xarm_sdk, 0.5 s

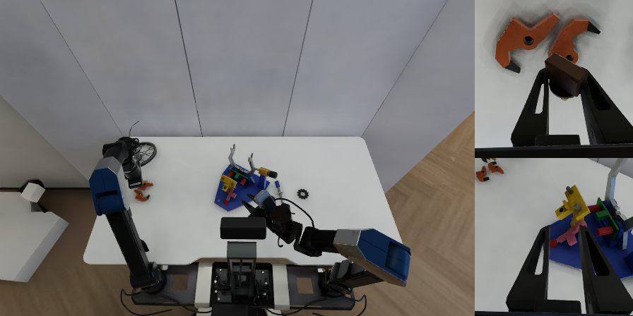R 218 -15 193, 70 66 -26, 69 -73 0, 26. L 351 427 55, 8 7 -99, 94 32 10, 28. Camera -139 4 951, 57 2 -82, 2 -100 -1
right.set_servo_cartesian([217.6, -14.7, 192.6, -180.0, -75.1, 43.4])
right.set_gripper_position(231)
left.set_servo_cartesian([351.3, 427.4, 55.0, 174.5, -2.1, 108.7])
left.set_gripper_position(245)

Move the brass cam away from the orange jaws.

right.set_servo_cartesian([217.6, -14.8, 192.7, -179.9, -75.1, 43.3])
right.set_gripper_position(236)
left.set_servo_cartesian([353.0, 399.9, 52.2, 172.0, -1.3, 109.3])
left.set_gripper_position(0)
